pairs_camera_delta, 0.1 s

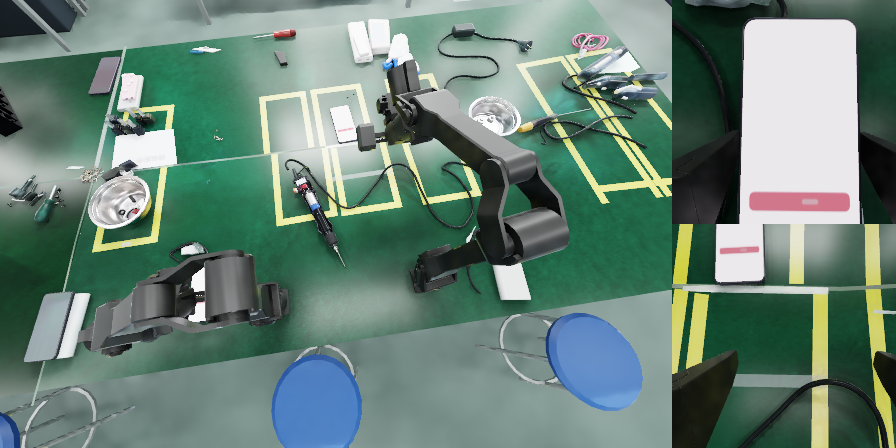R 140 -234 642, -7 -16 98, 99 -16 5, 86. L -347 170 604, -4 -8 100, 99 -12 3, 68. Camera 659, -1 -34 -94

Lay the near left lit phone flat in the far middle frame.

R: rotation rx=-0.1 ry=+0.1 rz=-0.1 grip=+1 | L: position x=+0 y=+0 z=+0 rotation rx=+0.0 ry=+0.0 rz=+0.0 grip=-41
